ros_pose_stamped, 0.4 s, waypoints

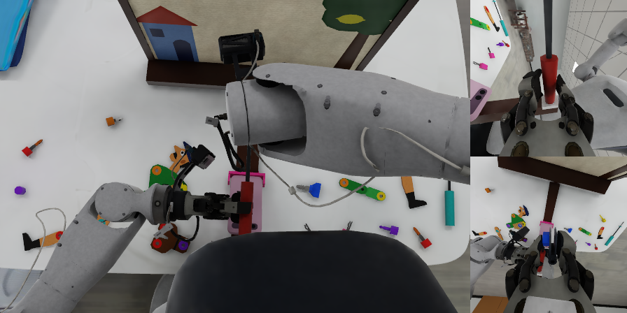R 397 -1 340, 26 4 -96, 16 -99 0, 26. L 235 10 250, -3 -99 13, 0 13 99, 25. Camera 193 31 1072, 17 0 -99, 1 -100 0
right_pose: {position: {x: 0.3974, y: -0.0007, z: 0.3399}, orientation: {x: -0.988, y: -0.080, z: -0.134, w: 0.009}}
right_gripper: {position: 0.0264}
left_pose: {position: {x: 0.2350, y: 0.0102, z: 0.2501}, orientation: {x: 0.659, y: -0.009, z: -0.010, w: 0.752}}
left_gripper: {position: 0.0254}

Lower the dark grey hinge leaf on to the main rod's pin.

right_pose: {position: {x: 0.3978, y: 0.0128, z: 0.3397}, orientation: {x: -0.988, y: -0.076, z: -0.133, w: 0.010}}
right_gripper: {position: 0.0000}
left_pose: {position: {x: 0.2324, y: 0.0093, z: 0.2493}, orientation: {x: 0.659, y: -0.011, z: -0.014, w: 0.752}}
left_gripper: {position: 0.0000}
